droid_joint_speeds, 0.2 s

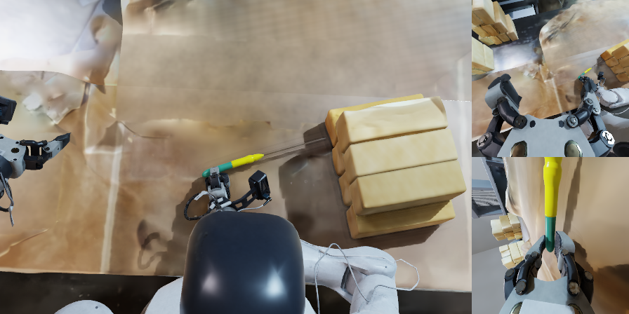R joints -50 -75 8 -106 64 21 -78, 392 60 38, 82 16 -54, -50 -23 -83, 18. L joints 10 17 -66 -121 -27 11 -70, 355 354 507, 80 -20 -57, -25 -97 -1, 120. Camera 68 -7 1458, 25 1 -97, 5 -100 0

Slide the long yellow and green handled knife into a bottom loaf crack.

[-0.01, -0.26, 0.12, 0.29, 0.10, 0.01, -0.14, 1.00, 0.00, 0.00, 0.00, 0.00, 0.00, 0.00, 0.00, 0.00]
